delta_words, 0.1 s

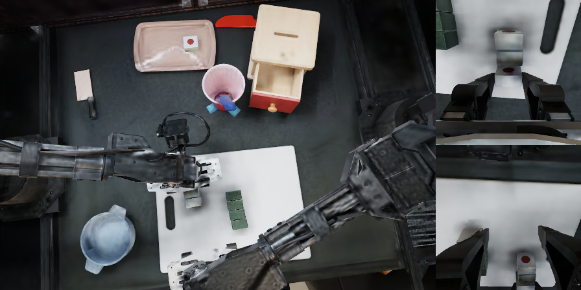R -21 630 -119, 1 100 0, -98 1 -18, 60. L -77 665 43, 1 100 0, -98 1 -18, 39. Camera 714, -1 98 19, 100 1 0

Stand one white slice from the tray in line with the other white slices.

R right 0 tipaway 0 open 1 L away 1 tipaway 0 open 13
